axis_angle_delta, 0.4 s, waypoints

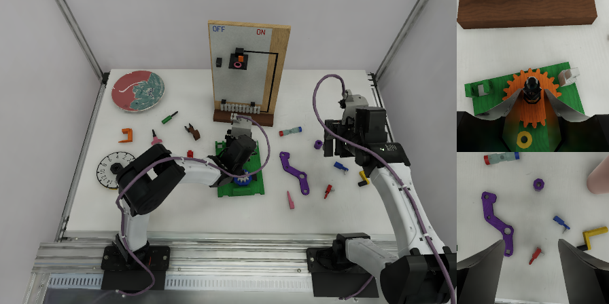R 291 -287 201, 70 7 -71, 10 -100 0, 69. L 372 -5 58, 89 -14 -44, -16 -99 0, 28. Camera -169 18 962, 49 2 -87, 1 -100 -1

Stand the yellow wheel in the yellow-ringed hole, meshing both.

right position: 0.0 0.0 0.0; gripper: 6.9
left position: 0.2 -0.2 0.7; rotation: -0.75 -0.66 -0.01 1.2; gripper: 2.8
